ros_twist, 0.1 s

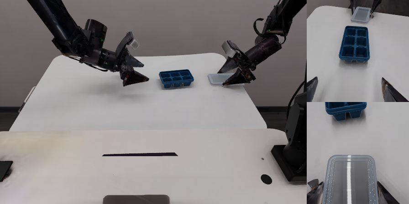R 391 -305 16, 1 71 -71, 100 -5 -3, 69. L 370 -14 60, 12 -89 -44, -99 -16 6, 87. Camera -195 -15 431, 74 -5 -67, -5 -100 2

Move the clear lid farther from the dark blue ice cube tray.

right_twist: {linear: {x: 0.002, y: -0.005, z: -0.024}, angular: {x: -0.01, y: 0.00, z: 0.03}}
right_gripper: {position: 0.028}
left_twist: {linear: {x: 0.000, y: 0.000, z: 0.000}, angular: {x: 0.00, y: 0.00, z: 0.00}}
left_gripper: {position: 0.088}
